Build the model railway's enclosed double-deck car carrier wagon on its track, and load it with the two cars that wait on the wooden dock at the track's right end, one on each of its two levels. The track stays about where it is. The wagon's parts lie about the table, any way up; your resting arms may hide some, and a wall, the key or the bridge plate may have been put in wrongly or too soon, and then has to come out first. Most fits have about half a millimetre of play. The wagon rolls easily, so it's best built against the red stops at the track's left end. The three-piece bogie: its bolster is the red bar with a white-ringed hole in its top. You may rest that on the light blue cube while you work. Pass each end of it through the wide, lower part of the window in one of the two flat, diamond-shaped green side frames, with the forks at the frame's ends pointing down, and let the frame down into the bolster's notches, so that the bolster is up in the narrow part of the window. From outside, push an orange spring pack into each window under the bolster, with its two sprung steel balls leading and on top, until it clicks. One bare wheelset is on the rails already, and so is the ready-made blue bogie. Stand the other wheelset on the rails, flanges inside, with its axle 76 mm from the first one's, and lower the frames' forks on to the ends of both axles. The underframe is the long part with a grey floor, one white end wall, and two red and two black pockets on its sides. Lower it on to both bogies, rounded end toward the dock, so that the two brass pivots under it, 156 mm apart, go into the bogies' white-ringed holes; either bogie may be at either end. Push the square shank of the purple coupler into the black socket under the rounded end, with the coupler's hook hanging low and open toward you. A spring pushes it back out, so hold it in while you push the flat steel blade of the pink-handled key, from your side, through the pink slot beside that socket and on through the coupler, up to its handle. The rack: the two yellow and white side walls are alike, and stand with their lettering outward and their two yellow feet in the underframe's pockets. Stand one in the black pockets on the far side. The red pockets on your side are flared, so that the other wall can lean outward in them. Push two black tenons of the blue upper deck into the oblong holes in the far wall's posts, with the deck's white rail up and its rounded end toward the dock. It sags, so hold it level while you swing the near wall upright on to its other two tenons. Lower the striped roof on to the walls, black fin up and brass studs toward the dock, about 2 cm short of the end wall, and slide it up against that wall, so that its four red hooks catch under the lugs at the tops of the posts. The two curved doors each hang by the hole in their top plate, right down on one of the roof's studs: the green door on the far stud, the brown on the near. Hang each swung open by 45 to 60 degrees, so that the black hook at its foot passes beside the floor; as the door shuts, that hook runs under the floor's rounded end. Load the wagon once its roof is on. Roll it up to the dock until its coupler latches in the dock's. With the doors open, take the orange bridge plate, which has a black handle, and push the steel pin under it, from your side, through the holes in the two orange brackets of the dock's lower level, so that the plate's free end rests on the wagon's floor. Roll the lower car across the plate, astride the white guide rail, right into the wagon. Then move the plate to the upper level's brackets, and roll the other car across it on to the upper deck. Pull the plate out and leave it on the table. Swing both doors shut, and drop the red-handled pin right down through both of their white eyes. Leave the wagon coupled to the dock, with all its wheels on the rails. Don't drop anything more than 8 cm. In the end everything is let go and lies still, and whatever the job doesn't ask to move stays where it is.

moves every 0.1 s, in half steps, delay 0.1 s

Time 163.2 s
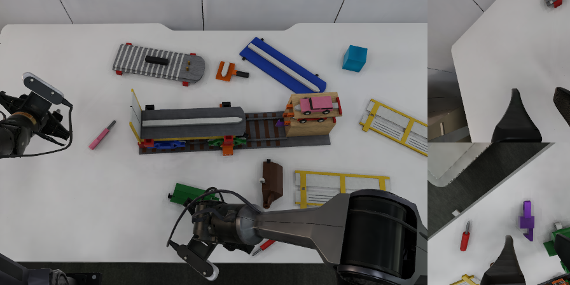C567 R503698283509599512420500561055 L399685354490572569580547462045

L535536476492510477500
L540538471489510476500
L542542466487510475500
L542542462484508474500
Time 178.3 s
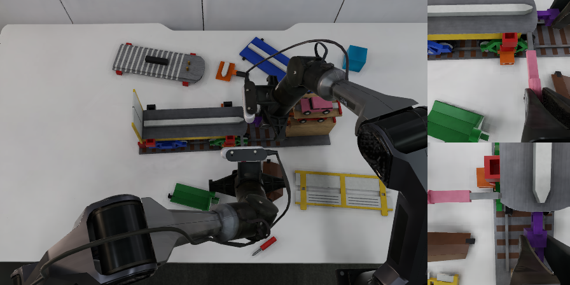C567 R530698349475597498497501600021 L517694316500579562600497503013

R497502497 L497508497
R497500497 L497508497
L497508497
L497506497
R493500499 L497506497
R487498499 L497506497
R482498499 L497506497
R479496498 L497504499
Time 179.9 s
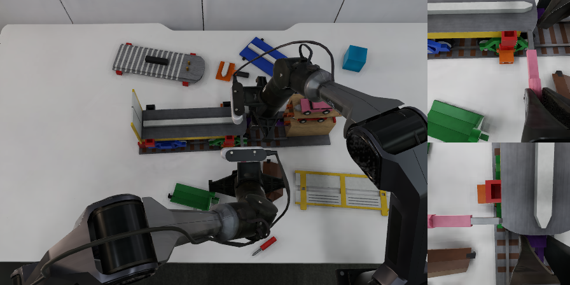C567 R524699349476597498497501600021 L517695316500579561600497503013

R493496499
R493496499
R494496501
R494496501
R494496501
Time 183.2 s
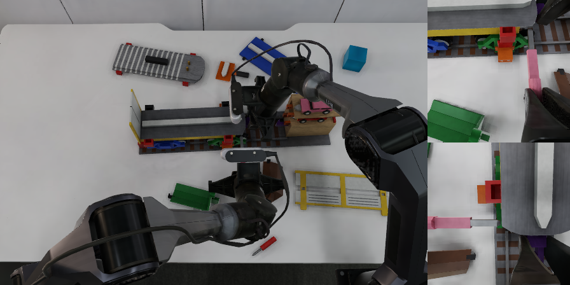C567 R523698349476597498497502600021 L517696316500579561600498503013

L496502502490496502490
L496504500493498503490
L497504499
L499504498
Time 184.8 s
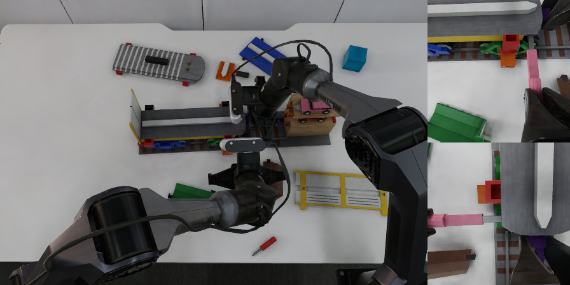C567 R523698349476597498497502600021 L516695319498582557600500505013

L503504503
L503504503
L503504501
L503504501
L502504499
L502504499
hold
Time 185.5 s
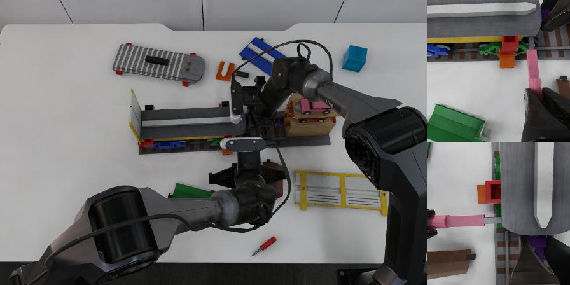C567 R523698349476597498497502600021 L516695319498582557600499505013

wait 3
L498502501
L498504505501500502490
L497504503
L499502503
hold
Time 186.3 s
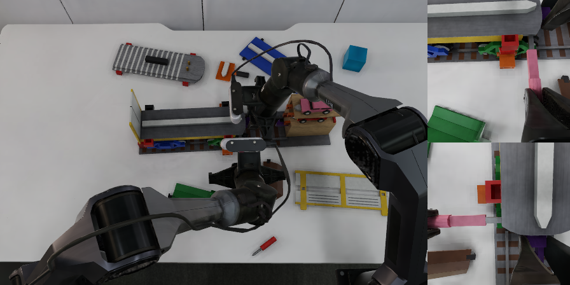C567 R523698349476597498497502600021 L516696320498582557600500504013

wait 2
L500498509
L499498513
L499498512
L499500507
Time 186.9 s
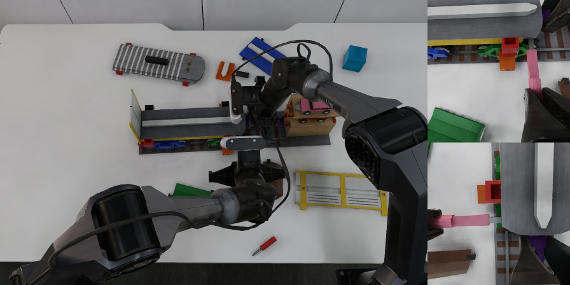C567 R523698349476597498497502600021 L516696320498582557600500504013

hold
hold
L500498504
hold
L501498508
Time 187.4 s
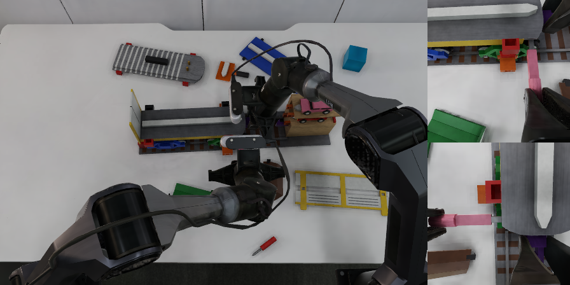C567 R523698349476597498497502600021 L516696321497582557600500504013

L501498513
L501496513
L499496513
L500496515
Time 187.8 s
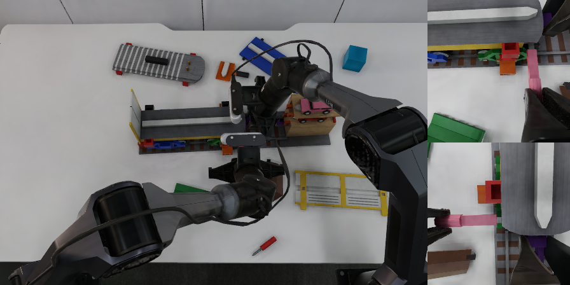C567 R523698349476597498497502600021 L516697323497582557600500504013

L499496513
L499496513
L499496513
L500496511
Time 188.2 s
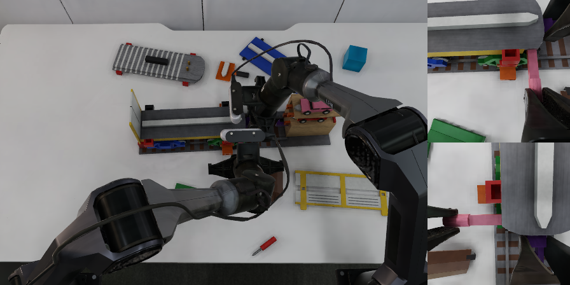C567 R523698349476597498497502600021 L516697325498582557600500504013

L499494513
L499494518
L499496518
L500496520
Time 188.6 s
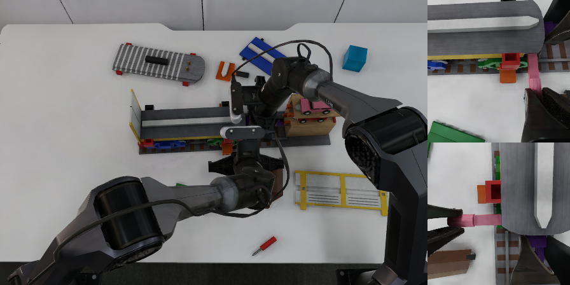C567 R523698349476597498497502600021 L516697326497582557600500504013

L500496520
L499496518
L499496513
L500496511
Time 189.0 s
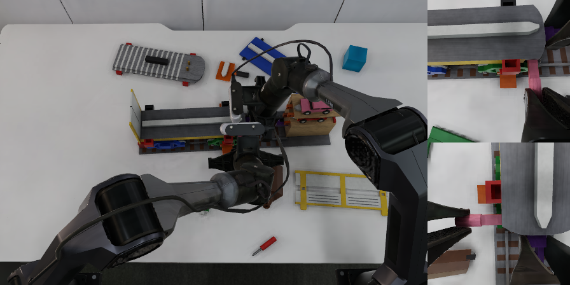C567 R523698349476597498497502600021 L516697328497582557600500504013

L500496509
L500496509
L499496507
L501496506
L501496506
L500496504
L500496504
L500496504
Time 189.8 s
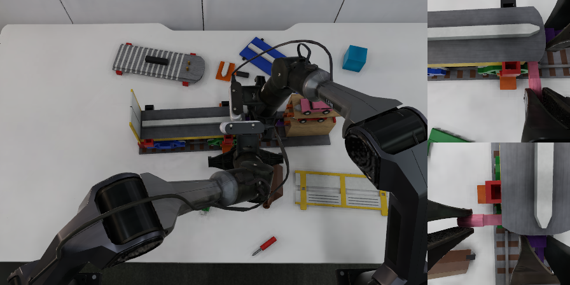C567 R523698349476597498497501600021 L516697329497582557600500504013

L499496503
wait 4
R505502502 L501498497
R513504505 L503500492
R513504505500502500528 L503500492502502499527
R512504503500502500528 L503500492502500499527
R512504503498502501522 L503500492500500500520
R523506507 L502504486
R526508508 L503504483
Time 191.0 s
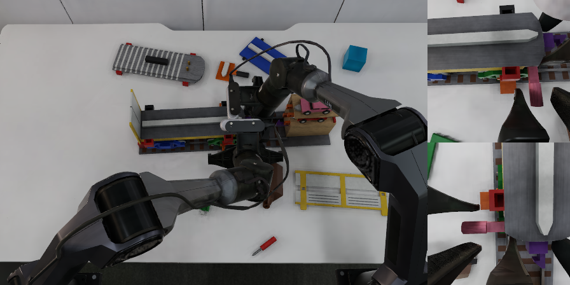C567 R521698348474597498497502600048 L516696330498581558600501503039

R526508510 L503506481
R524508509 L502506484
R520502506 L501494478
R518494505 L501482473
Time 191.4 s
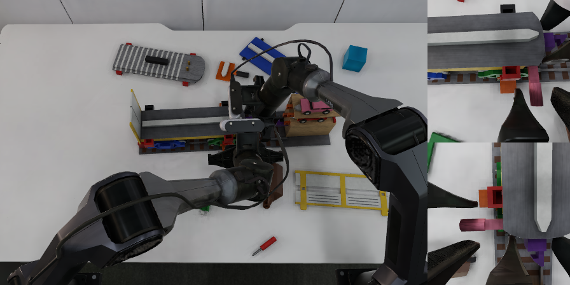C567 R522698349474597498497501600048 L516696330498582558600500504039

R512494501 L493464470
R506496499 L483454471496502502500
R504496500 L460446478495504502500
R504496500 L441442489490506502500
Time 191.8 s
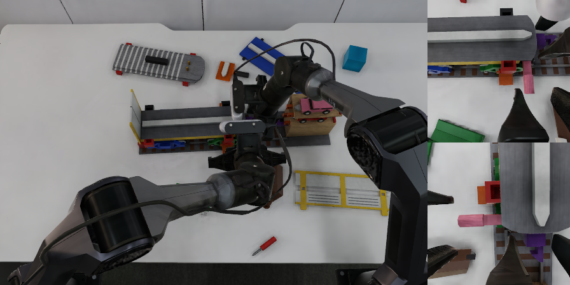C567 R523698349475597498498502600048 L516689326500582557600498504039

R504496500 L412440504488508503500
R504496500 L394438518487510499500
R509482500 L380438520489514496500
R512470501 L376440516490516493500
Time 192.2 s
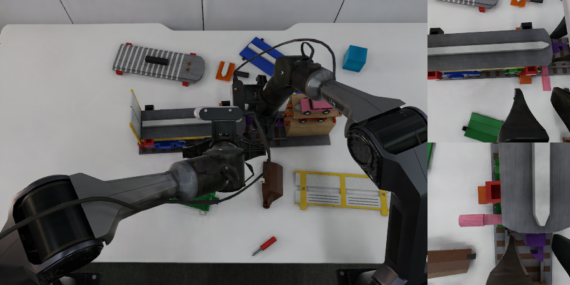C567 R524697349475597497498502600048 L501677327501585552600498501039

R517458488500498496500 L369442505497518493500
R520452476500496496500 L365442496500518491500
R530456445499492492540 L362446484507518490500
R539466415495492489540 L362448476513518490500
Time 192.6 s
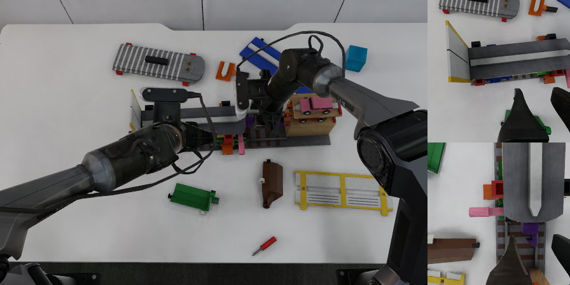C567 R526690348475597498496501600055 L478666328509586550600493494039

R556486390494492485537 L363456462524518494500
R568500376495494485518 L364460455531516497500
R585520380498500481506 L373470449536512502500
R595532394503506481500 L383476447539510505500
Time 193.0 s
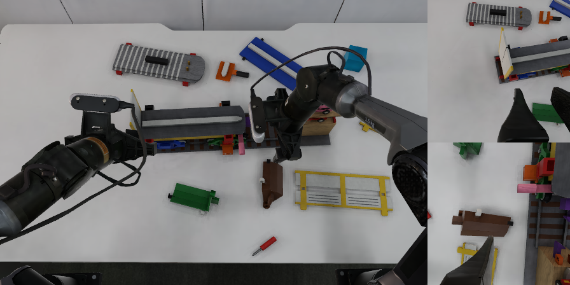C567 R534685332481598494493505600099 L456658323516581557599490486039

R611544416505516481500 L406486452538506507500
R622550429506522480500 L423490460535504509500
R614552447507524482500 L456494480522502506500
R600550460506522484500 L482496495513502505500
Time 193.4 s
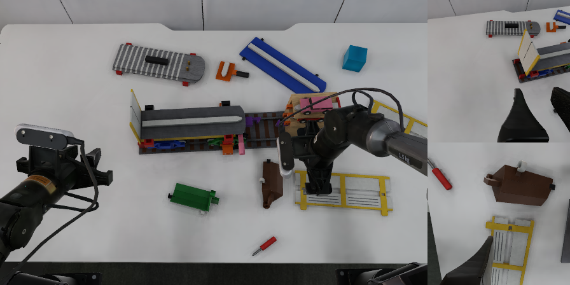C567 R554691313493600495501505600099 L437655313516567572598497482039

R572544475506516489500 L497496503507502501500
R552536484505510491500 L497498503
R527528492505506496500
R514522496
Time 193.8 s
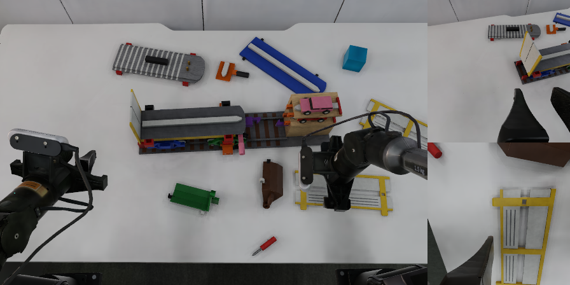C567 R566697309499600497510503599099 L436654313516565574598498480039

R505516498
R503514497
R502514495
R503512492
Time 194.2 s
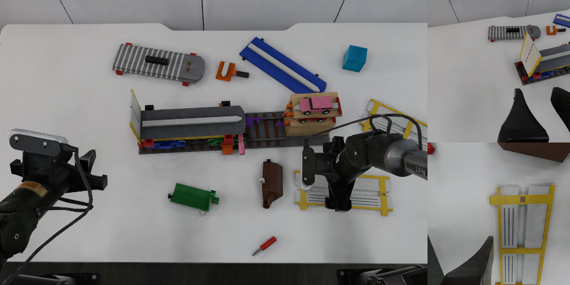C567 R566698309499600499511501599099 L436654313516564575598499480039

R503512492
R503512492
R502510495
R501506497
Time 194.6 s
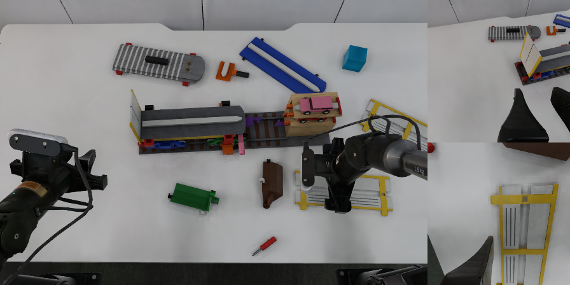C567 R567699308500600499511501599099 L436654313516564575598499480039

hold
hold
hold
R500510500502498499500
R501518502
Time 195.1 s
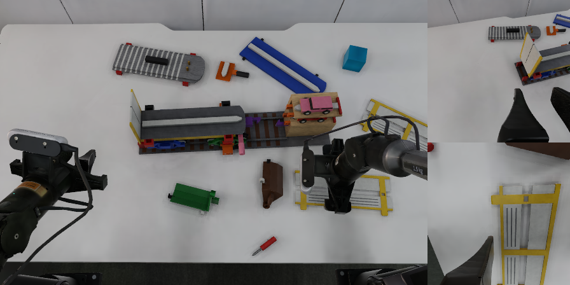C567 R567700308500600499511501599099 L436654313516564575598499480039

R501528502504498498500
R499530503
R499522503504498498500
R497518503
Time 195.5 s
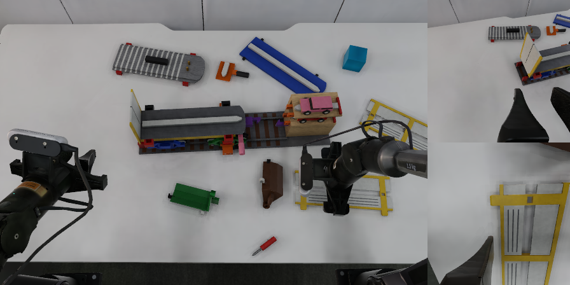C567 R567704308501600500510500599099 L436654313516564575598499480039

R499516503
R496518502
R498514501503498501500
R498514501
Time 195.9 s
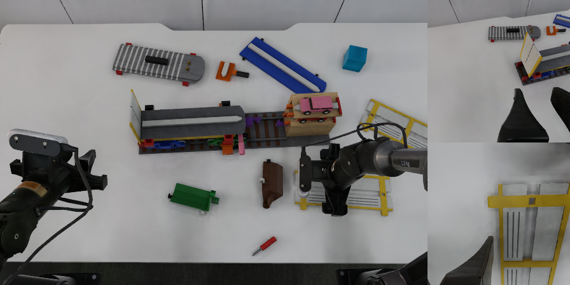C567 R567707308501600501510499599099 L436654313516564575598499480039

R498516501
R498514501
R498508501
hold
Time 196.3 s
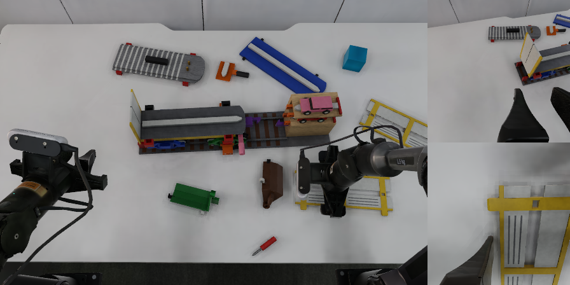C567 R567709308501600501510498600099 L436654313516564575598499480039

hold
hold
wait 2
R500500500500500500460
R500500500500500500460
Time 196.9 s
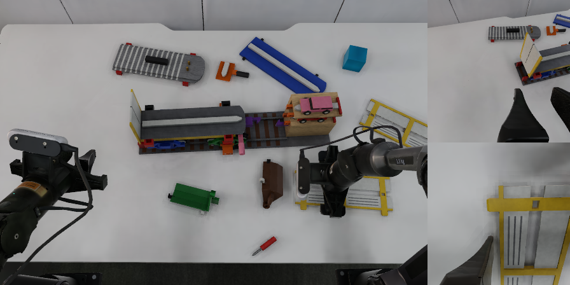C567 R567710309501600502510498600092 L436654313516564575598499480039

R500500500500500500460
R500500500500500500460
R500500500500500500460
hold
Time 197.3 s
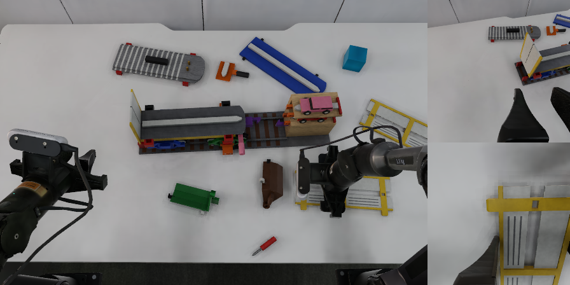C567 R567710309501600502510498600084 L436654313516564575598499480039

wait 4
R498484501500502500490
R498470501500504500490
R493444505499516503490
R487422510498526505490
R479406518500546509490
R474398525500560511490
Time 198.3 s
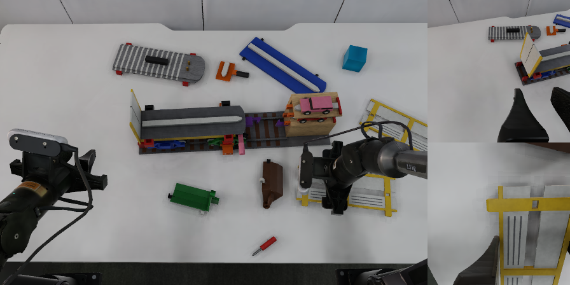C567 R567703309501600502515498599084 L436654313516564575598499480039

R470402526499572513490
R469408529500578515490
R466418528499580518490
R464426527500580520490
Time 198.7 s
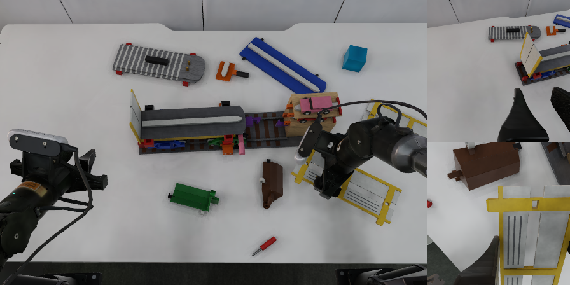C567 R564688314496600503554500584084 L436654313516564575598499480039

R462434523498580521490
R460438522496580521490
R455446518493580525490
R453450517492578526490
